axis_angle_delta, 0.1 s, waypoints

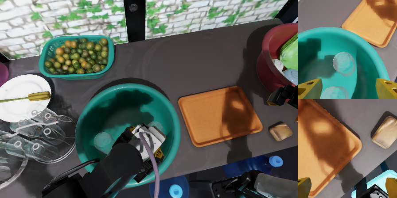R 205 -476 185, 15 -3 -99, -74 -66 -9, 85. L 193 -6 240, 49 -59 -64, -81 -57 -10, 60. Camera 103 9 700, 42 -9 -90, -21 -98 0

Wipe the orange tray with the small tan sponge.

right position: -1.1 -2.1 -2.0; rotation: 0.20 0.31 -0.93 8.1; gripper: 8.4
left position: -1.3 -4.9 -1.9; rotation: 0.24 -0.39 -0.89 5.3; gripper: 5.9
